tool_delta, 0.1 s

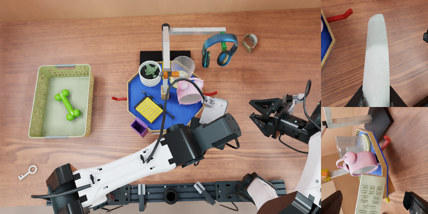R 278 679 214, -68 47 56, 28 88 -39, 66. L 156 673 166, 45 77 45, 88 -29 -38, 21. Camera 895, -1 95 32, 100 1 0

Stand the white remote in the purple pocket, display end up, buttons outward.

R524503512490500486499 L503474471510499501479
